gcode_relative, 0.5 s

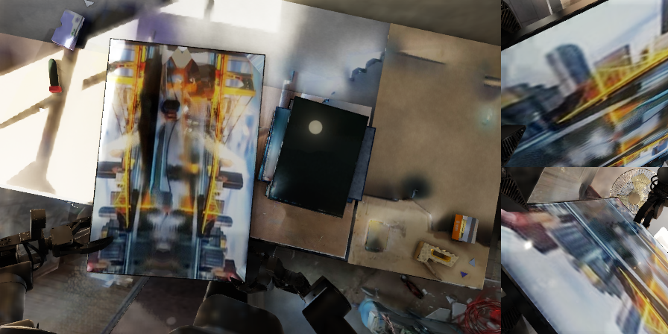R -52 12 6, -23 83 -51, 81 -12 -57, 97. L -82 475 3, 32 -64 -70, -27 -77 58, 95. Camera 285 99 785, 2 -3 -100, 34 -94 3

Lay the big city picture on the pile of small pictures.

T1 G91 G1 X0.3 Y4.7 Z16.0 A-0.1 B-0.3 C0.1 S85.7
T2 G91 G1 X1.2 Y5.0 Z16.3 A0.4 B-0.2 C-0.1 S84.6
